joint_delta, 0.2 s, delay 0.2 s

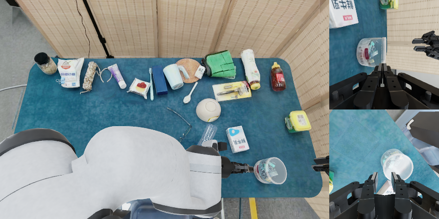R joints -39 5 -7 -130 19 116 29, 351 -528 177, -1 41 -91, -75 60 28, 26. L joints -14 31 -38 -128 -133 144 39, 316 -304 122, 5 -92 -38, 0 -38 92, 1. Camera 236 2 844, 37 3 -93, 10 -100 0

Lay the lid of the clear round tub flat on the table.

R500500500499500501500501 L472538509541443506544522
